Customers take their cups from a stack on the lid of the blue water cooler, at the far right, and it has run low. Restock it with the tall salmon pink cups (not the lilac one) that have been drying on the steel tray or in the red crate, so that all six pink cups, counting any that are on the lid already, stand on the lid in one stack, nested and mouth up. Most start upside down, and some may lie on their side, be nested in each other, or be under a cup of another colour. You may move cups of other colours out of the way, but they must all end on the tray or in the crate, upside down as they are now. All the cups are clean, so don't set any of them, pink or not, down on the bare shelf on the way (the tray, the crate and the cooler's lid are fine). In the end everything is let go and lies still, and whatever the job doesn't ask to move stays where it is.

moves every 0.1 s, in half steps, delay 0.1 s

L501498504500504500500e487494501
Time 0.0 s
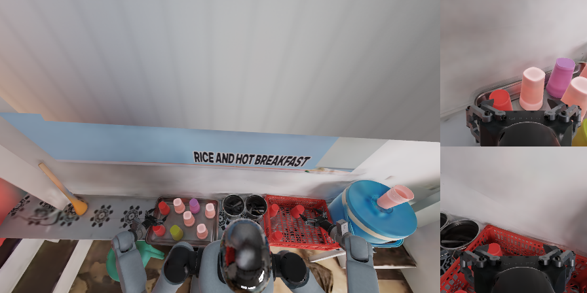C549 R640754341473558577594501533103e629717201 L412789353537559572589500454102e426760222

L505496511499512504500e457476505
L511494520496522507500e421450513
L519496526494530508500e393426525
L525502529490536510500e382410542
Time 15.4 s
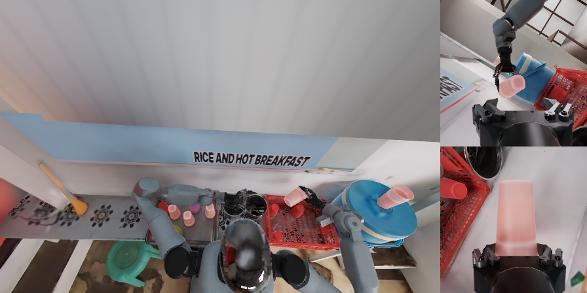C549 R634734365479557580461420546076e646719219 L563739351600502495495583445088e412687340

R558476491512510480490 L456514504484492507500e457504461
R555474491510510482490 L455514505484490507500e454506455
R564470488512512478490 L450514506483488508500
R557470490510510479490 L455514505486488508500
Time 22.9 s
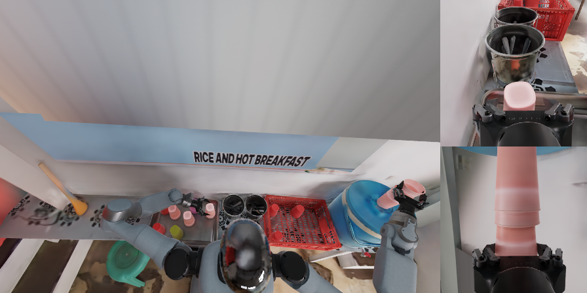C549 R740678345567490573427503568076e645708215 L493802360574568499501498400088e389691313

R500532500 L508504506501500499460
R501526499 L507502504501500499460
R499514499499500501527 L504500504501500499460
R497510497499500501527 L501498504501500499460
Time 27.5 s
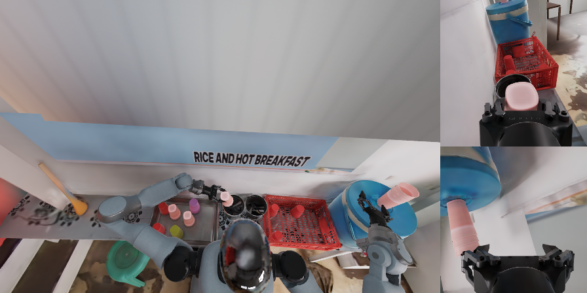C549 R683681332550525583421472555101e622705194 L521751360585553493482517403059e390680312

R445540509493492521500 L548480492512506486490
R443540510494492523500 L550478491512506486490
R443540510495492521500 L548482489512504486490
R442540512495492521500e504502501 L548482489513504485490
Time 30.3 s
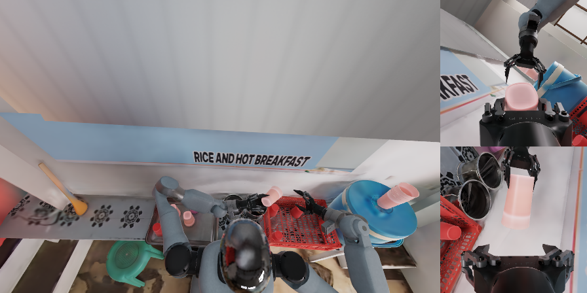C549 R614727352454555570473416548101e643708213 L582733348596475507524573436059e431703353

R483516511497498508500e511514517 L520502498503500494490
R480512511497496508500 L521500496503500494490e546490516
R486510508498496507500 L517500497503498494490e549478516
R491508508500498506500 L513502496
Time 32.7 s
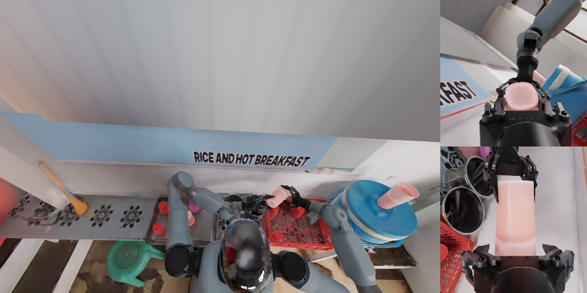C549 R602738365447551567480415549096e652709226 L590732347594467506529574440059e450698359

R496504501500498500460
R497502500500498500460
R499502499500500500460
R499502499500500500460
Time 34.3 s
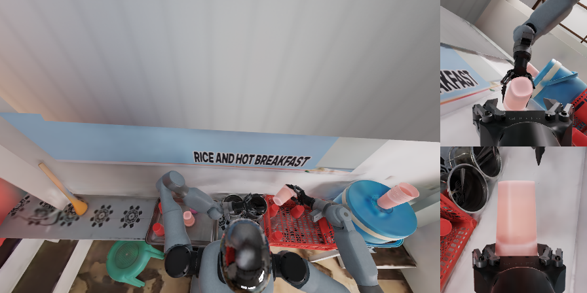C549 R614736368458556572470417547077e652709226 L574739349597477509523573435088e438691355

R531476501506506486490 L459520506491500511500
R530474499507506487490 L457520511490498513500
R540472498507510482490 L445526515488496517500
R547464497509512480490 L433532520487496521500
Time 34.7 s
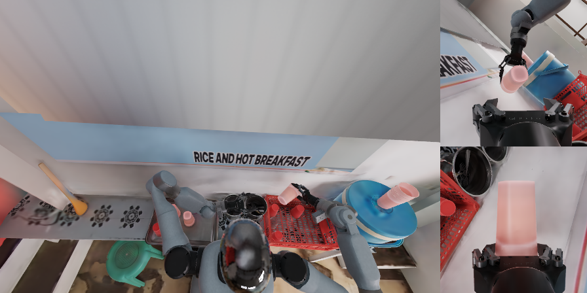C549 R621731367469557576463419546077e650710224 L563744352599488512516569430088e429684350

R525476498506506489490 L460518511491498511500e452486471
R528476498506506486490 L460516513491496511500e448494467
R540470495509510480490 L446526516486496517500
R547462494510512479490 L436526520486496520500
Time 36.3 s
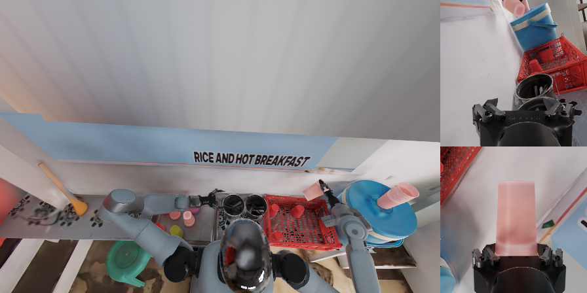C549 R654707362519543588440434545077e644716216 L519763363591535522507540408088e396670315

R533468491506508489490 L453514509493492507500e459530443
R548458487506510483490 L439516509489488505500
R554452484507512482490 L429520510486486508500
R537468489506508489490 L452516508491492506500
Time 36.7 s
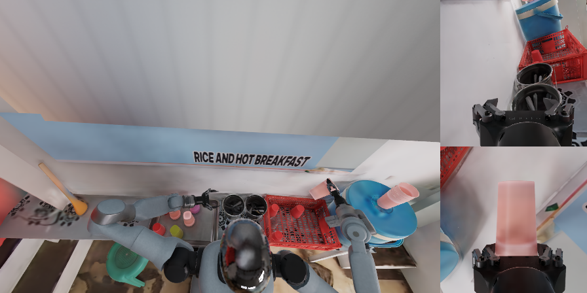C549 R662701359529537588436439547077e644717215 L507766365588541525511532406088e389672304

R537468489506508486490 L453512506493492504500
R550456485506510480490 L436518503489490505500
R551454484506510480490 L431520503489488508500e491490456
R551454484505510479490 L429518502490488507500e496484462
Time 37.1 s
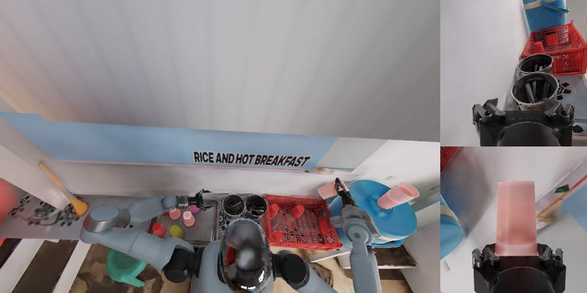C549 R670693357538530587432445549077e643717215 L496769365584547527516526405088e388670297

R551456484505510479490 L429518499489488505500
R550456485505508479490 L425520497490488507500
R531474489502506487490 L452514499494494506500
R531474489502506487490 L452514496493494504500e500490483
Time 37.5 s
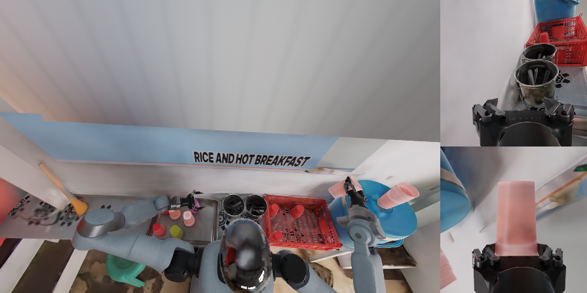C549 R679686354547522585427455552077e643717215 L483772364580552529522520405088e388664291

R540464487502508482490 L436516495493492504500e502486479
R547460485500508480490 L425520495491488506500
R531472489500504486490 L449514496493492504500
R533472491500504486490 L451514495493494504500
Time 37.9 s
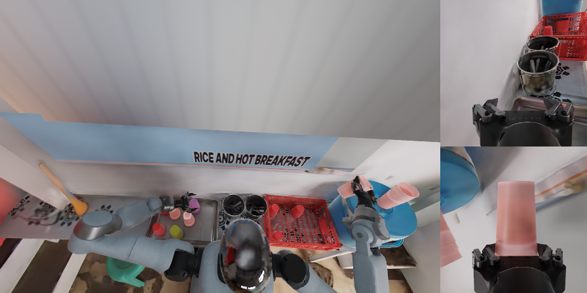C549 R687679352553515583425464555077e643717215 L472774363577555531527515405089e389661288

R541466488500508480490 L436516492493492504500e498494477
R548462484502508479490 L422520492491490506500e498496472
R528474492500504489490e497484491 L449514496494492503500
R536476488500506489490e497478491 L449512496496494504500
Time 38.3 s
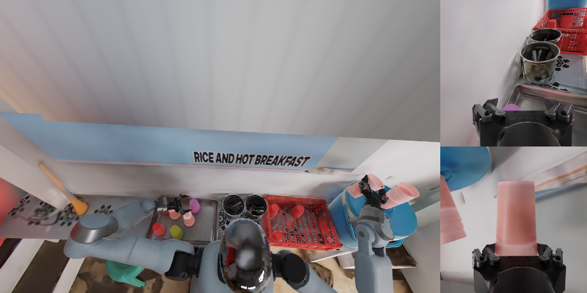C549 R694673350558508581423474558077e643716214 L460777361574559532532511406089e390659285

R545462487500506480490 L438514490493492504500
R555460483499508479490 L424520490491490506500e496500479
R537474486499506487490 L449514493494494506500e491510473
R536472491500506489490 L451514495496494504500
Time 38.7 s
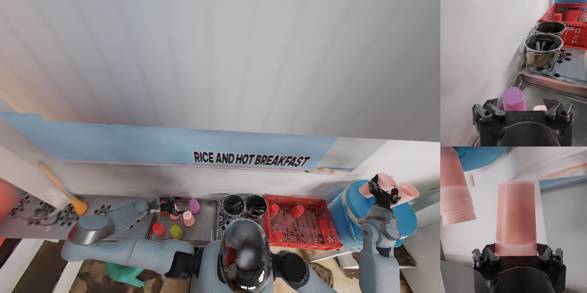C549 R702667348562501578423485562077e643713213 L449779359571562533537507407089e390658283

R545460489499506482490 L439516489493492504500
R557454487500506480490e501476499 L424522487491490506500
R541470488502504487490e499480496 L446514493496494504500e492510483
R541472488500504489490 L446516491494494503500e489516480
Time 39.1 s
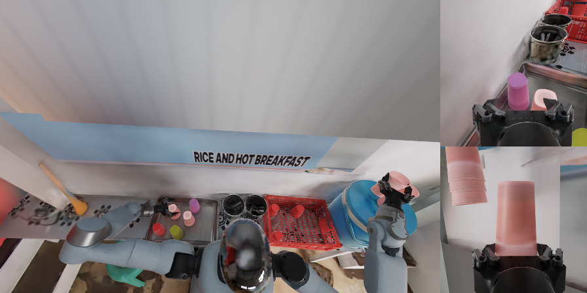C549 R710660346564494576423495564077e643711214 L438782358568565534541504409089e390658281

R547462488499506487490 L441518491493492501500
R553460488500506489490 L434522492493492504500
R540468492502504490490 L449516493496494504500
R534474492502502493490 L461518491496494504500
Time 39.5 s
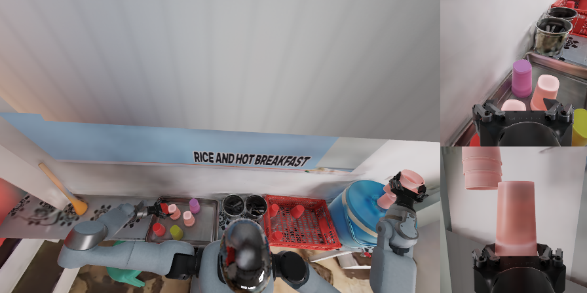C549 R717654345566489575425501566077e645709215 L428784356566567534545501411089e389660279

R527476496 L468520492494496503500e489518486
R526478495501502499490 L472518494496496501500e486522483
R520482495 L477514500
R516486496500502497490 L482512495497498503500
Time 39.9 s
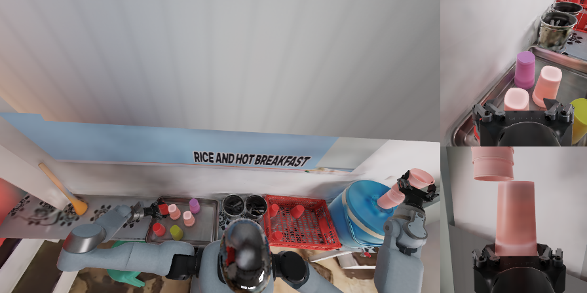C549 R723650344566487574426504567077e646707217 L421788355564569534548500412089e387662277

R513486496 L486510497
R510488499 L487510496
R510488499 L487510496497498500500
R510490499 L489510494e495514489
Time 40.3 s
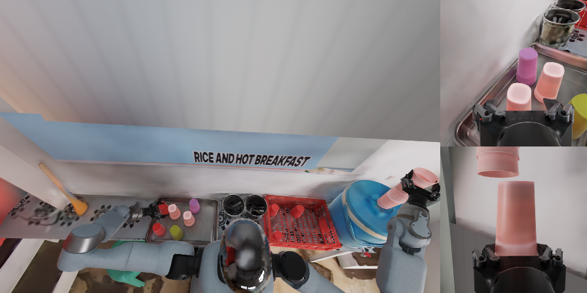C549 R726648343566486574426505567077e647707218 L419789355563570535549499413089e387663277

R509490497e507508510 L489510494497498503500e493514487
R509490497e506510509 L490508498
R506492497 L496504499
R503496497 L497504497
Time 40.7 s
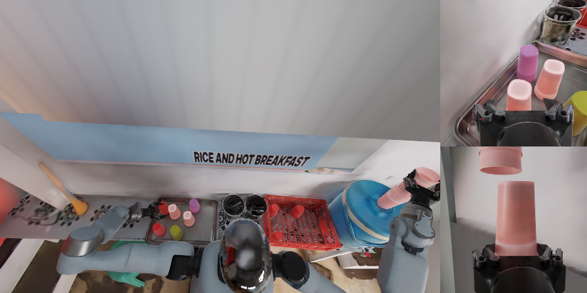C549 R727647343566486574426505567077e648708219 L417790355562570534550499413089e386665275

L497504497
L499504499
L499504499
L499504499
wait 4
R513500504 L503506503
R525500509 L507510504
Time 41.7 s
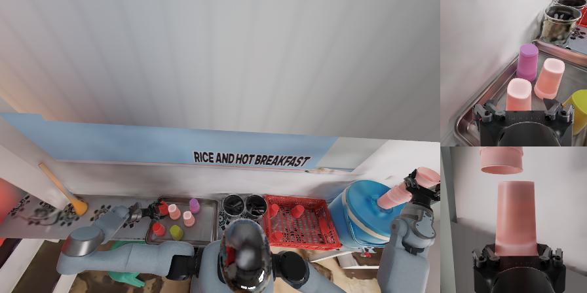C549 R728647343566486574426505567077e648708220 L417790354562571534550499413089e386665275

R548510512 L515514507
R563518517 L520516512
R548520512 L517512506
R528540506 L520516509
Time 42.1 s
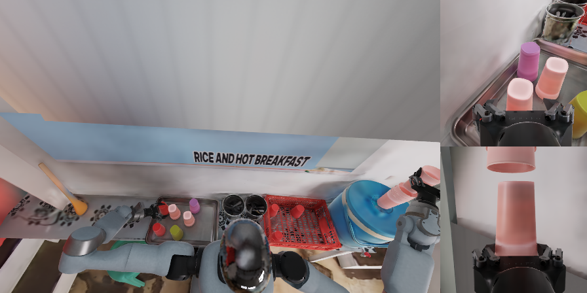C549 R736648345566486574426505567077e650706223 L419793356562571534550499413089e385668276

R517562503 L524524513
R514556500 L522516509
R507554499 L520514509
R504564499 L520520512
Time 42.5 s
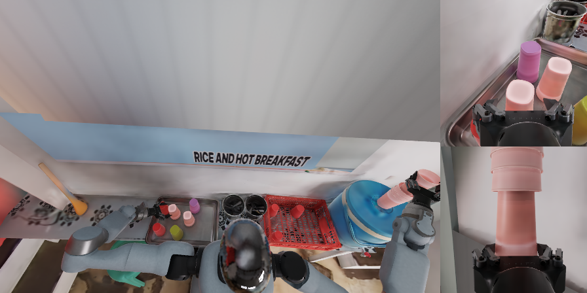C549 R740656346566486573426504567077e649707221 L423797358562571534550499413089e383672277

R504562499 L520516509
R501558499 L515512507
R501562499 L517514509
R504564499 L517514506
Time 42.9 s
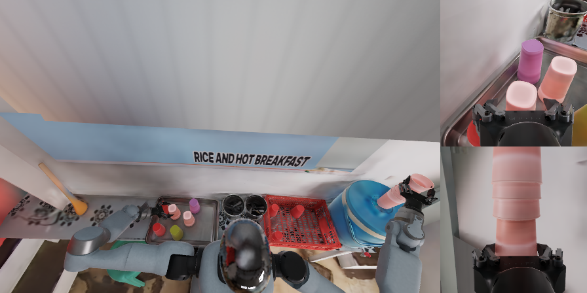C549 R741667346566485573426504567077e647707218 L426801360561571534550499413089e382676278

R501550499 L514510506
R501532499 L510506504501500499460
R501526499 L507504504501500499460
R500514497499500499526 L504502501500502500460
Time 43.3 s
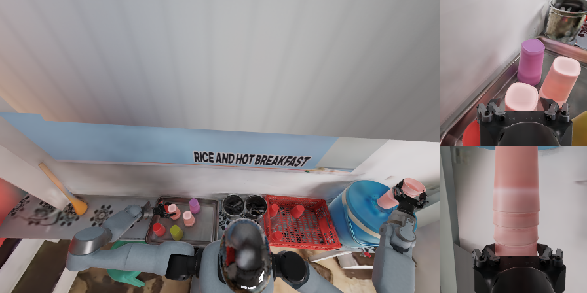C549 R741676346566486574426505567077e646708217 L428803361562570535550499413069e381678278

R499508496499500499526 L501500499500500500460
R499506496500500500523 L501500499500500500460
R496506496500500500508 L501502499500500500460
R489496488 L501488499500500500460
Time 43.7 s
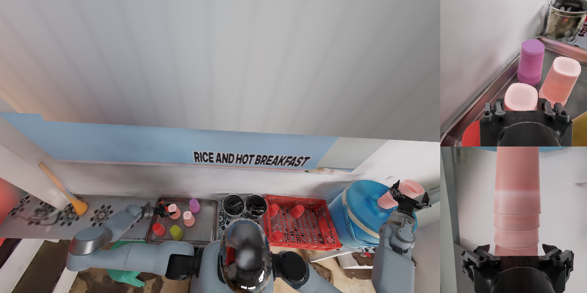C549 R741677345566485574426505567100e645708216 L428803361562570535550499413059e381678278

R481486480 L501474499
R462462464 L500446500
R446450452 L501426501
R429436449 L501412501
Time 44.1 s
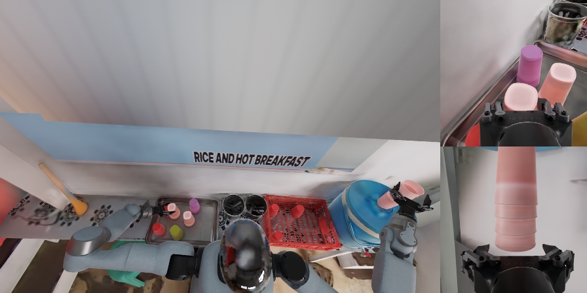C549 R735672340566486574426505567101e642709211 L428796361562571534550499413059e383672277

R420436455 L504408501
R414438466 L506410503
R416444473 L504418501
R441464485 L504444501
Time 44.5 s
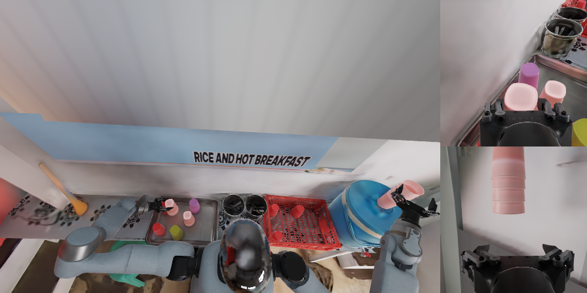C549 R720660332566486573426505568101e635710205 L428778361562571534550499413059e388660273

R469480494 L503470503
R483494497 L503484500
R486494497 L501484501
R489496497 L501486501
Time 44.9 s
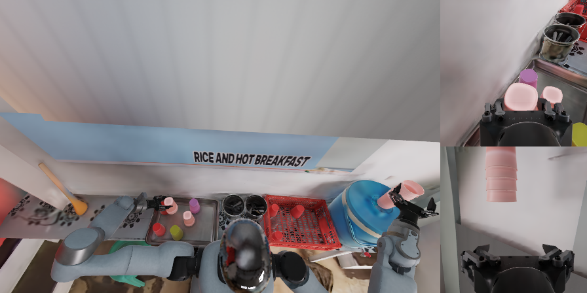C549 R714656330566485574426505567101e633711203 L428773361562571534550499413059e391656270

R492496497 L503486503
R492496497 L503486503
R490496498 L501486501
R492498497 L503488500
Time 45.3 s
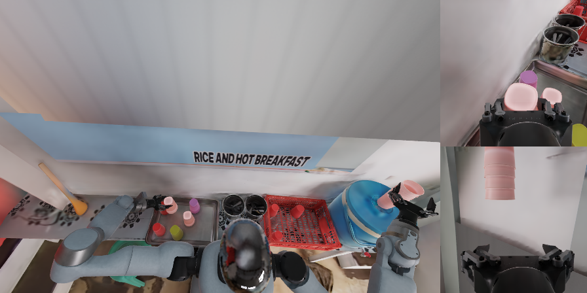C549 R712655330566485574426505567101e633711203 L428771361562571534550499413059e391655270

R496500499 L503492500
L503494500
L501496501
L501496501
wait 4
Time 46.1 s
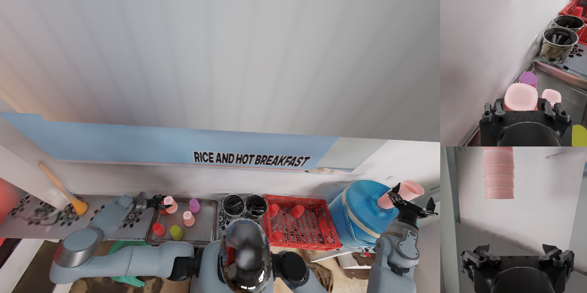C549 R711655330566485574426505567101e632711202 L428770361562571535550499413059e392655269

hold
R493506501499500504500 L511496500503502497490
R487510504498498507500 L525494500506502494490
R473518509498494510500 L548490498511506492490
R463528511497494514500 L567486494517508489490
R469520508497496511500 L555490494513506490490
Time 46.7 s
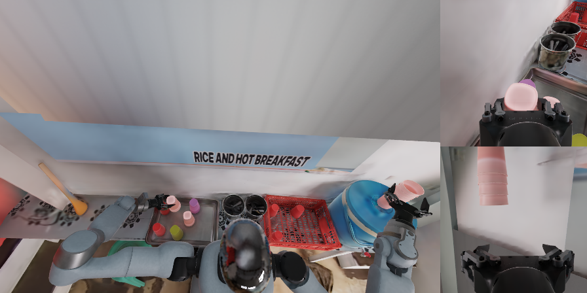C549 R707658331565491575424501566101e632711202 L435767362566565537547503412059e391655268

R464520512496494513500 L555492491513506490490
R457530513495492518500 L565486495517508489490
R450534515497490520500e486480486 L575484491519508488490
R466522508498494513500e485476484 L552490494513506490490
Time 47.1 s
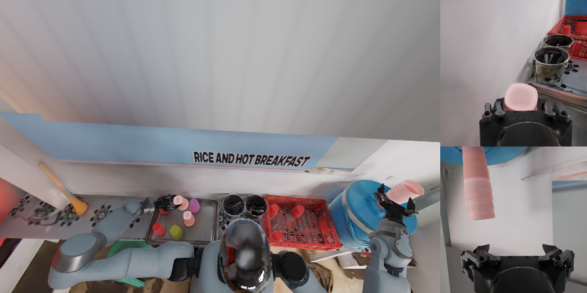C549 R699664334561501579421493561101e631711201 L447764361572556541543511410059e390657266

R469526508496496513500 L552492491511506492490
R457534513495492518500 L562488495517508492490e483534486
R449538516494490520500 L577484490519510488490e480544486
R466524508496494513500 L554486495513506490490
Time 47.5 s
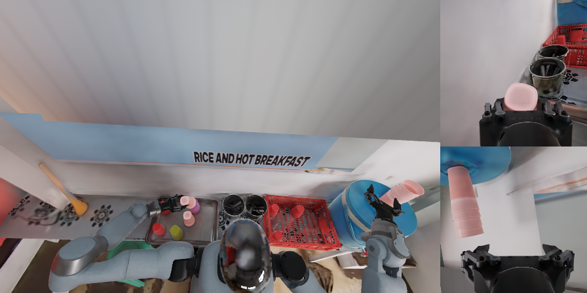C549 R691671336556511582420484558101e629708199 L459762360577547543539519410059e388661265

R466524508496496513500 L552488494513506493490
R457534511495494518500e492484491 L562486495517508492490
R450538515495490521500e492484491 L575484489519510488490e482546501
R470526507497494514500 L551488492513506490490e485540495
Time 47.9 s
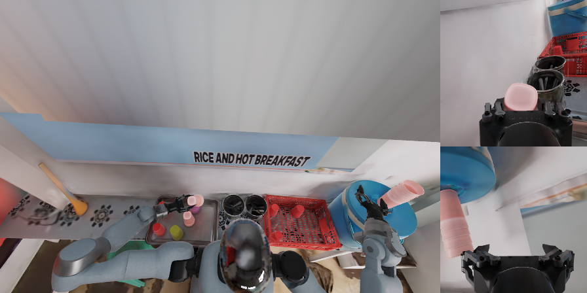C549 R683678338550521584420475554101e628706199 L471759359582537544535528411059e385667265

R470524507496496513500 L552486494511506492490
R459534509495494518500 L562484495519506493490
R450538512494490520500 L577482490519508490490
R467526507496494513500 L554488490511506492490
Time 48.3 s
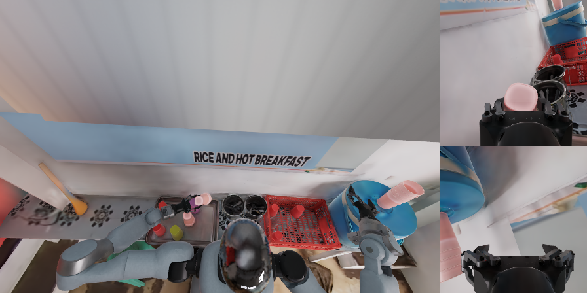C549 R675684340542529586421466551101e628705198 L483756359586527544533537413059e382675266

R470524507497496514500e504508504 L551488492513506493490
R459532509497492520500e507510504 L561486494516508493490
R453534512497490520500 L574482490516510490490
R470526507497494514500 L550488494511506495490
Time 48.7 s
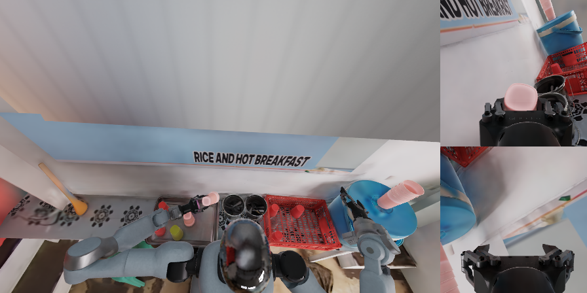C549 R667690342534536587423458548101e628705198 L495753357589518542530545416059e380683270

R470528507495494515500 L551488492511506495490
R460534508494494520500e511508509 L562486493516506493490
R457538508493492521500e514514512 L572482488517508492490
R467522509497492514500 L550488491511506495490
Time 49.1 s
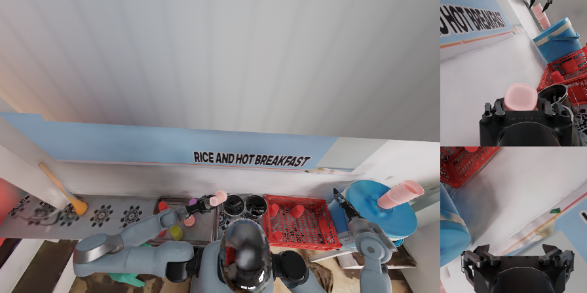C549 R659697343525543587427449546101e628705199 L507751356591511539528552420059e379693276

R472522508497494514500 L550488494510506493490
R462530509497492520500 L561486494513506493490
R459536509495492521500e511510509 L571482493516506493490
R470524507495494515500e514518512 L550484494511504495490
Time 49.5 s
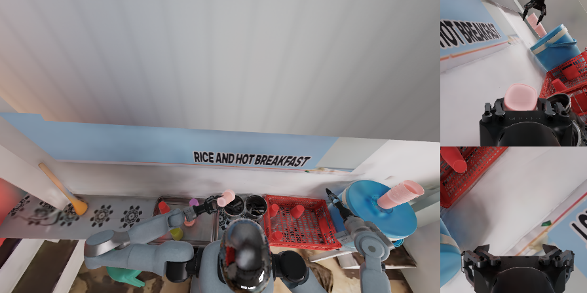C549 R652702345514548587432441543101e630705199 L519748355593504536527559424059e379704283

R469520508497494514500 L550484494511506495490
R464526509497492520500 L561484494514506495490
R459532509494490523500 L571480493514506492490
R473522507495494515500e514510512 L548488495511504495490
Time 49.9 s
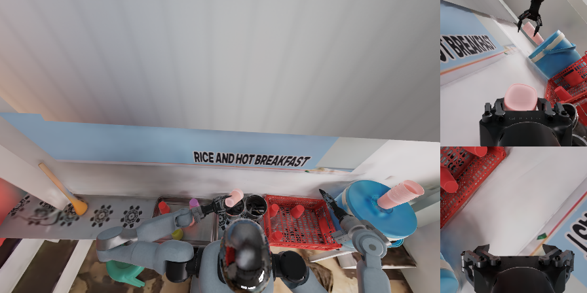C549 R645707346502551586438434542101e631707201 L531745353595497532526565428059e382717290

R476520507495494515500e514516514 L547488497510504496490
R463522511497492520500 L561488497511504495490
R462528509495492521500 L571482490514506492490e540586533
R473520507495494515500 L545490495509504494490e529562519
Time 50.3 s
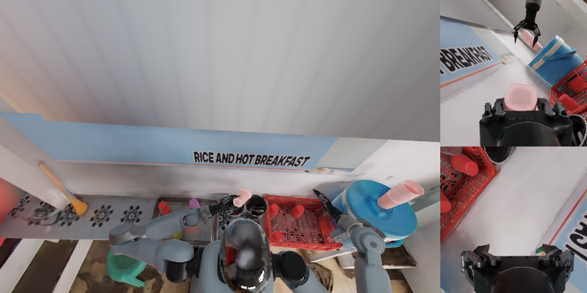C549 R638712347491554584444428541101e633708203 L543742352596491528526570434059e387729297

R473520507495494515500 L545492498507504496490
R464524509495492518500e515510516 L561490497511504497490
R462530509494490523500e518514519 L571484493511506495490
R474518508495494515500 L547492494507504496490
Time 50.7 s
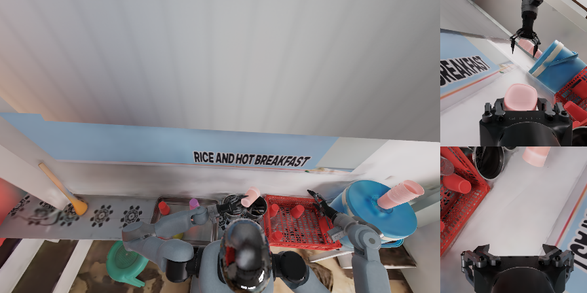C549 R631717349479555581452422540101e635708204 L554739351596486523526574438059e395742303

R477518508497494514500 L548494495507504496490e542550518
R466522511495492518500 L562490493510504496490e556560524
R460528511494490523500 L571484493510504493490
R473518507495494515500e515512516 L547492497507502496490
